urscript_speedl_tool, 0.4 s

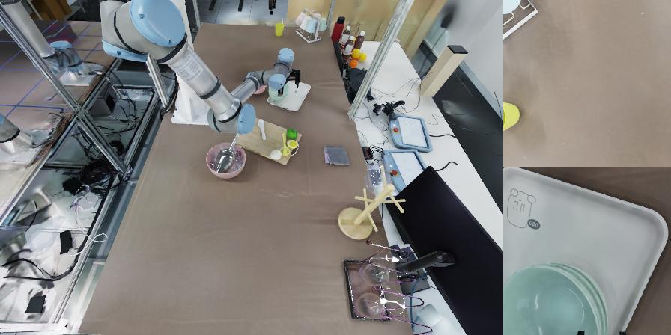R 180 902 1194, 2 95 32, -6 32 -95, 34. L 163 738 1928, 11 99 3, -25 6 -97, 88. Camera 1009, 1 82 57, 100 -1 0

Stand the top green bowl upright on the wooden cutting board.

speedl(in_tool([0.001, -0.001, 0.010, 0.00, 0.00, 0.00]), a=5) # right
rq_move(157) # right
speedl(in_tool([0.000, 0.000, 0.000, 0.00, 0.00, 0.00]), a=5) # left
rq_move(0) # left
